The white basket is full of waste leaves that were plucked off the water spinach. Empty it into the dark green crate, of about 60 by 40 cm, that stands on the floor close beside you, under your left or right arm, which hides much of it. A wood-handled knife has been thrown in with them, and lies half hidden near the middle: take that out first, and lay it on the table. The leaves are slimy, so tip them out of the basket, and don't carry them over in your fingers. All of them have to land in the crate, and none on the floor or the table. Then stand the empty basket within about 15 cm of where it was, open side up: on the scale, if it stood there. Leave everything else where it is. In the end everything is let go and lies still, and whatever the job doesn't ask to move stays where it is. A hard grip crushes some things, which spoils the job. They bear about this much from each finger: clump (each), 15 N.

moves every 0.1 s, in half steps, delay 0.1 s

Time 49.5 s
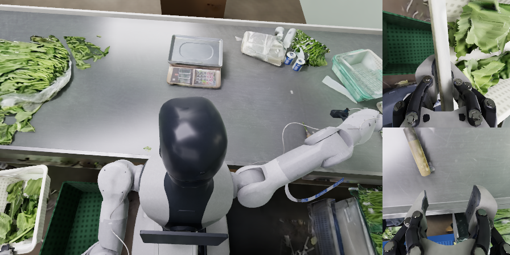C562 R690750365511598517599490491063e617663318 L324758244451578538490452587007e431722236

L497524490480504503494
L497536488474506503494e511478489
L499546486470508502494e511476489
L501552482464510502494
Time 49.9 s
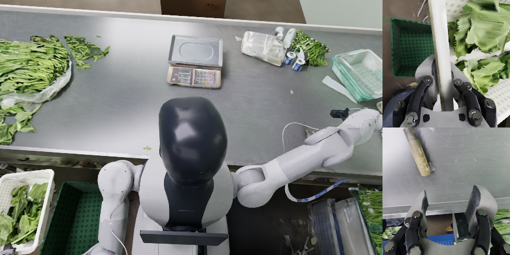C562 R690750365511598517599490491063e617663318 L322763241449582525495468594007e431720236

L499552484462510502494
L499548488464510504494
L497544490464510504494
L499544490462508502494
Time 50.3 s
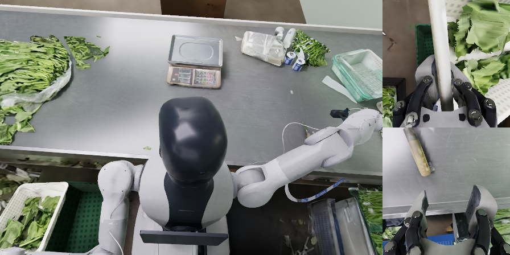C562 R690750365511598517599490491063e617663318 L321772237447585506502494600007e432719235

L500540494462508502494
L498536496464508504494
L498534498464508504494
L500534500462508504494
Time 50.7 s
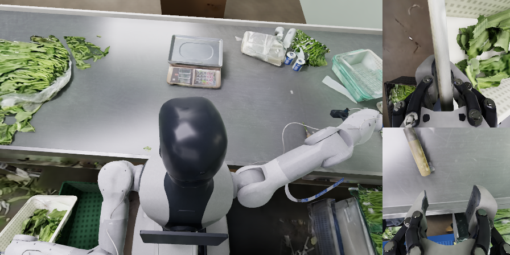C562 R690750365511598517599490491063e617663318 L321779235445582485506522597007e432719235

L500532506462508504494
L501530510462508504494
L501528514462510506494
L503528516464510506494
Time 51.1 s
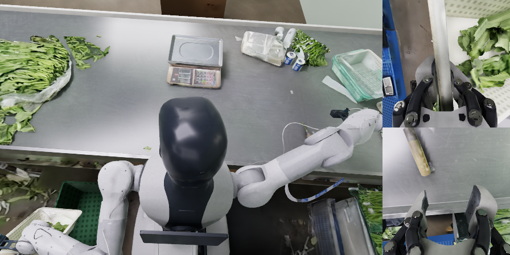C562 R690750365511598517599490491063e617663318 L320784235440572466509548587007e430720236

L505528518464508506494
L505524520464508506494
L507520524464510506494
L507518526464510506494
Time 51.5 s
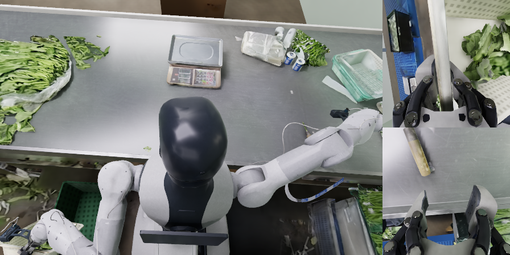C562 R690750365511598517599490491063e617663318 L321787238434558452509570571007e426721237

L508516528464510506494
L508514528462510506494
L509510522462510506494
L509512522464510506494
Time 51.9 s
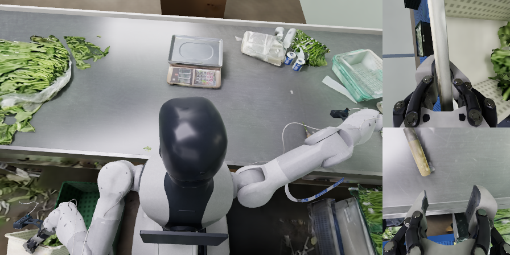C562 R690750365511598517599490491063e617663318 L322788242429542444509585552007e420722239

L507510514478506503494e501528514
L507508514482504501494e511534513
L509504510478504503494
L509506514478506503494
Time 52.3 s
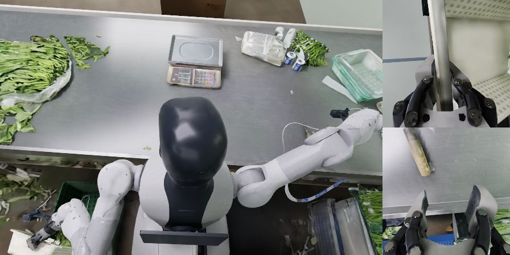C562 R690750365511598517599490491063e617663318 L322789246425529441508593535007e418726242

L509508514478506503494e511534515
L507506514478506503494e519542517
L510510507484502503494
L506506506488502503494
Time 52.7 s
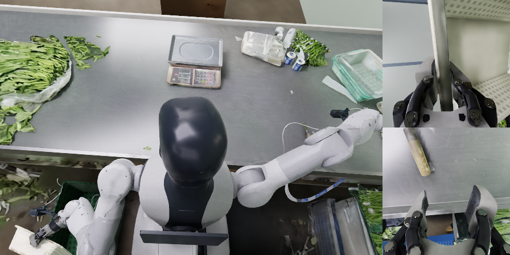C562 R690750365511598517599490491063e617663318 L324789249422517440506598519007e419732245

L504504506488502501494
L502502504492502500494e521522509
L502502502e522520507
L506504496
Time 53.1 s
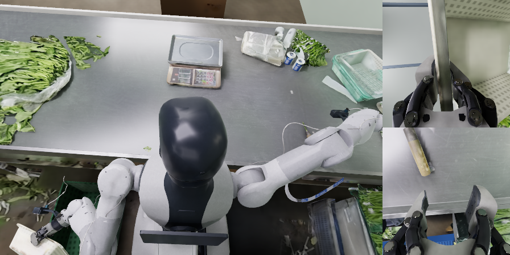C562 R690750365511598517599490491063e617663318 L324790249421514440506599514007e421735246

hold
hold
hold
L500488504506502500494
L500476508510502497494
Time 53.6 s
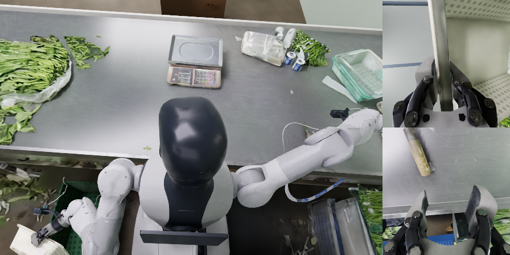C562 R690750365511598517599490491063e617663318 L324789249421515440507598516007e423734245

L497444518520504493494
L495424524530506490494e534456462
L490402529532510492494e540450462
L493398526533508490494
